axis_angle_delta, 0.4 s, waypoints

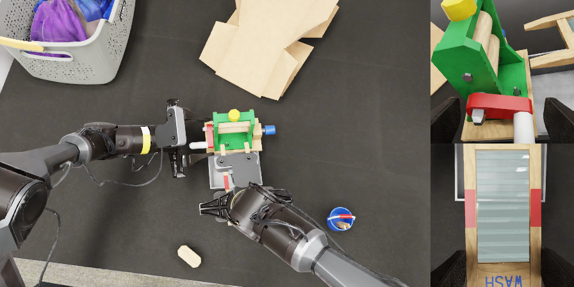R 252 -45 126, 27 4 -96, 20 -98 1, 60. L 390 45 97, 32 -84 -45, -94 -21 -27, 68. Camera 85 -12 854, 36 4 -93, 12 -99 0

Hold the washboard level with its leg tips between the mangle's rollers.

right position: 1.3 0.5 0.0; rotation: 0.44 -0.49 -0.75 2.2; gripper: 4.8
left position: -0.6 2.7 0.1; rotation: -0.97 -0.22 0.10 0.7; gripper: 7.0
